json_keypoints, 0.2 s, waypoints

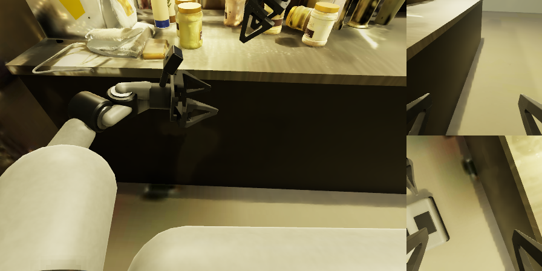R 576 -45 198, 19 43 -88, 91 -41 0, 89. L 451 52 88, 15 -97 -17, -99 -15 0, 89. Base. Camera 63 59 377, 68 1 -73, 1 -100 0
{"right": {"points": [553.2, -97.2, 303.3, 526.4, -23.0, 197.6, 626.3, -67.7, 197.6]}, "left": {"points": [433.8, 169.3, 109.2, 397.2, 44.3, 88.6, 505.4, 60.5, 88.4]}, "base": [0.0, 0.0, 0.000]}

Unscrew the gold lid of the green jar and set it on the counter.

{"right": {"points": [553.2, -97.1, 303.2, 526.5, -23.1, 197.4, 626.2, -67.7, 197.4]}, "left": {"points": [433.8, 169.3, 109.2, 397.4, 44.3, 88.6, 505.3, 60.5, 88.5]}, "base": [9.4, -2.3, 0.006]}
